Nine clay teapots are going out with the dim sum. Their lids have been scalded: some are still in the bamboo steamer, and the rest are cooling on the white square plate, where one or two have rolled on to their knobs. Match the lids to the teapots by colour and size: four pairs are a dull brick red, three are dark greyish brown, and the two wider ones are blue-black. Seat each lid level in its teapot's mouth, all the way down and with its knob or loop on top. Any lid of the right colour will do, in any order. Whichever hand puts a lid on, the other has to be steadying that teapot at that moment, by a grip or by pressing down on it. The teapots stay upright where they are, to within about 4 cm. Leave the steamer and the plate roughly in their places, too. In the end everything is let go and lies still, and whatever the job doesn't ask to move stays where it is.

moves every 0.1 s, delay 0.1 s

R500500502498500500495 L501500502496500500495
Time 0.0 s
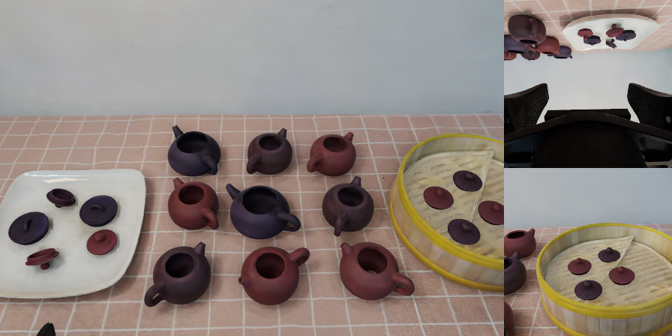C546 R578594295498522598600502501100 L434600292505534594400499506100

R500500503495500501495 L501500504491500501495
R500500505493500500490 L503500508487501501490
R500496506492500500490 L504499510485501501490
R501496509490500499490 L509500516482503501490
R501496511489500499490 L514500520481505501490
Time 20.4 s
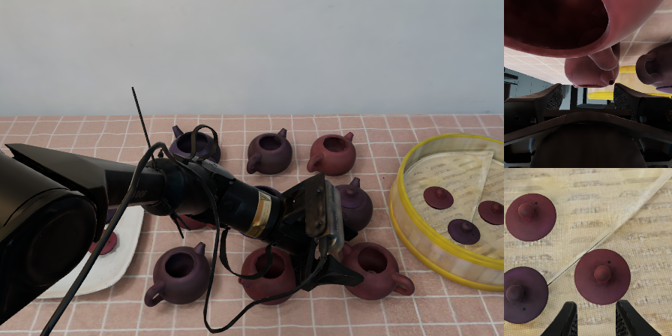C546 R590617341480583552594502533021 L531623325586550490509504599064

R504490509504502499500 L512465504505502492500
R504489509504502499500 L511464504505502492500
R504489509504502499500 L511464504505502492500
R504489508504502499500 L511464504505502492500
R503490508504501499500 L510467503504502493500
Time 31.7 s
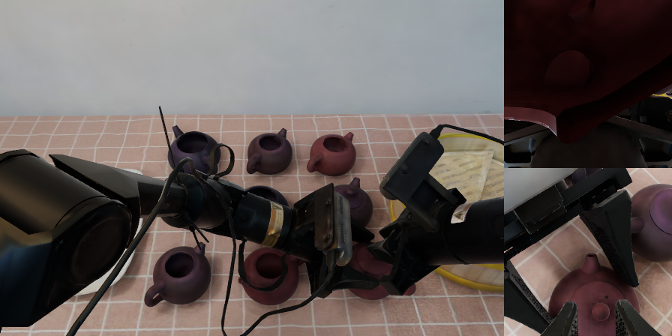C546 R537612323466582546567487573021 L537626325590542490512499599064

R530475515519510498500 L502477502506500498500
R531481520519511499500 L502463503508500496500
R524487519515508500500 L502461504508500496500
R526489521513509502500 L492455503507499496500
R531489524514509504500 L482450502506497495500
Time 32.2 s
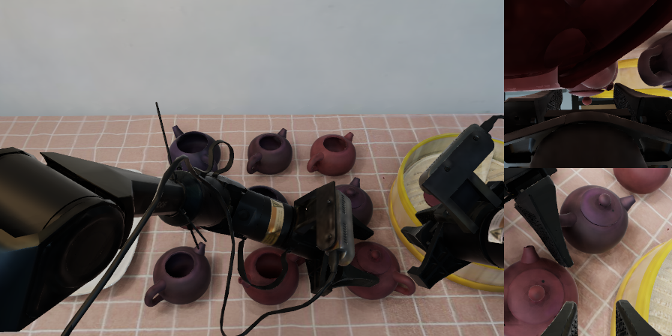C546 R547608327475574563574473561021 L537624326590544492511495599064

R537489527515511506500 L474446501505496496500
R527491521512508505500 L480453504505496496500
R521492518508505507500 L475462503503495497500
R519493516506503507500 L468469500501494499500
R520494517505504509500 L459472498500493501500
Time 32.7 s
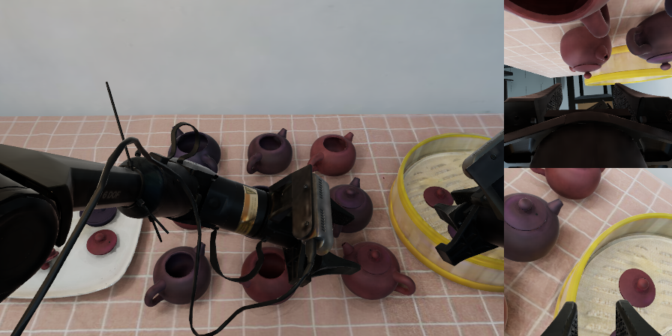C546 R560607335481564574582469548021 L527615325589545498506492600064

R514494513504502508500 L467472500501494500500
R512494513502501509500 L467474500501493500500
R512493513501500509500 L465476499500492500500
R513492514500500510500 L460478498500491501500
R509492511500499508500 L470478499501493500500
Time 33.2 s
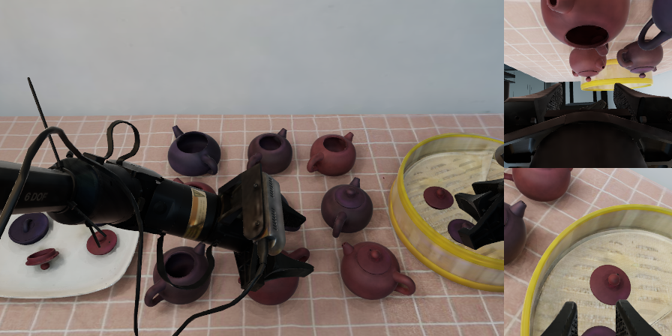C546 R568608339479562575587477543021 L511614324586551506496496600064

R512496514497499510500 L473483499500493499500
R514500517494498510500 L475486499499493499500
R515502518493498511500 L475488500498493499500
R509501511495498508500 L484485501500495498500
R501503509497497506500 L495486502502498497500
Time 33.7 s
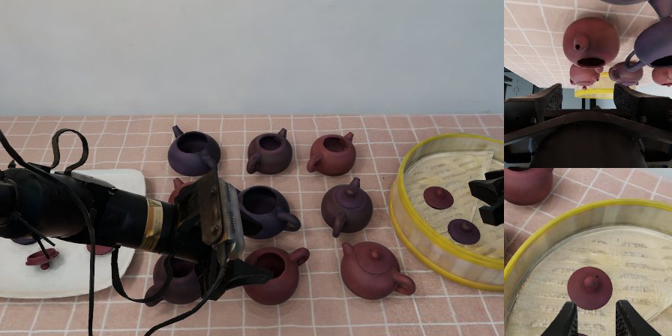C546 R575609345472565571590491543021 L499615322582556511486501599064

R496504508498497504500 L502487503503499496500
R495505509498496504500 L505487504503500496500
R496504508498497503500 L506488504503500495500
R496502508499497503500 L506488504503499495500
R496502507499497503500 L506487504503499495500
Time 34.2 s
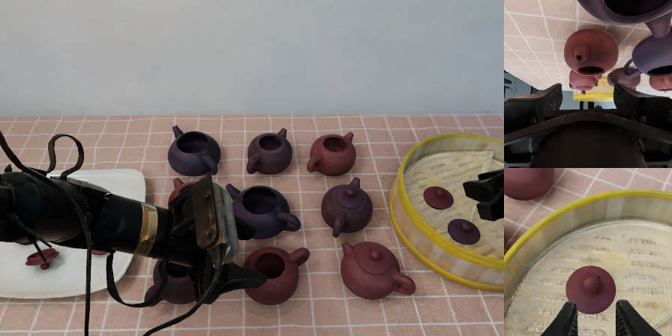C546 R575613348468567567589497546021 L498618322581557512484502599064

R495501507500497503500 L506487504503499496500
R495501506499497503500 L507488503503500496500
R496499505500498502500 L507486503503500496500
R497497504 L506484503503500495500
R497495503 L506482503503500495500
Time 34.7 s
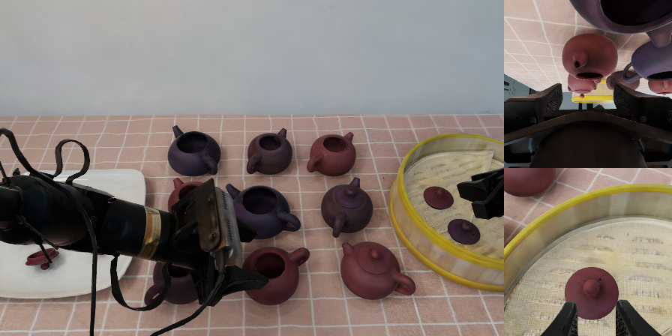C546 R574616349466568564588499548021 L498619323581557512484502599064

R497494502 L505482503503500495500
R497494502 L505482502503500495500
R497494502 L505482502503500495500
R497495502 L505483502503500496500
R498496501 L504486501502501496500
